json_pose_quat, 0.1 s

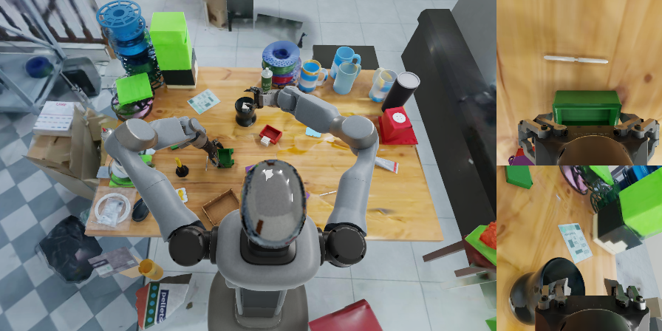R 759 77 176, 54 62 -58, 70 6 71, 58. L 515 178 14, 4 -48 -88, 100 9 0, 102. Camera -190 39 1229, 48 2 -88, 2 -100 -1
{"right": {"position": [0.759, 0.077, 0.176], "rotation": [0.045, 0.512, 0.725, 0.459], "gripper": 0.058}, "left": {"position": [0.515, 0.178, 0.014], "rotation": [0.182, 0.652, 0.716, -0.169], "gripper": 0.102}}

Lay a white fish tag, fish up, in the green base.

{"right": {"rotation": [0.045, 0.511, 0.726, 0.458]}, "left": {"position": [0.514, 0.178, 0.015], "rotation": [0.183, 0.652, 0.716, -0.169], "gripper": 0.103}}
